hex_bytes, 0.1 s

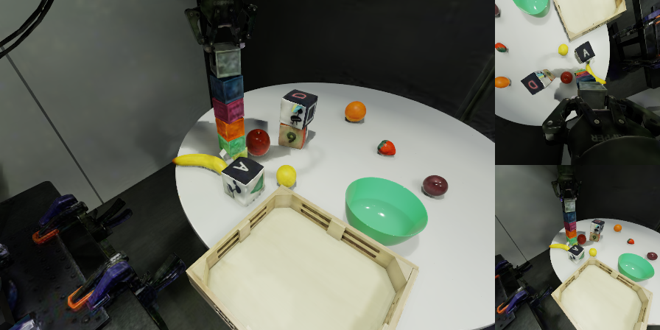R -50 172 539, -1 100 0, -93 -1 -38, 49. Camera 474, -1 66 75, 100 2 0

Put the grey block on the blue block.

800800800800800800E45
